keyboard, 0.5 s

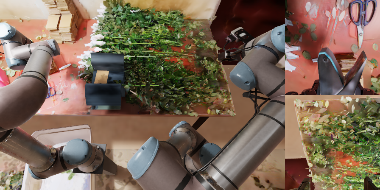R 389 581 489, 3 87 50, -100 1 5, 88. L -609 787 690, -7 93 37, -93 8 -36, 57. Camera 1795, 0 88 47, 100 0 0

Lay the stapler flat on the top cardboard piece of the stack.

L> a33 f52 w39 q6 x41
